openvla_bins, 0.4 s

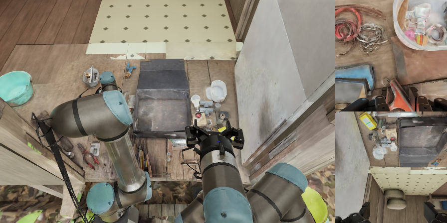R 128 33 594, 10 -46 88, -100 -4 9, 87. L -305 -5 1275, 1 54 84, 14 -83 53, 39. Camera 1086, -1 -54 -84

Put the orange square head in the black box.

128 128 128 128 128 128 254 128 122 118 128 128 128 0
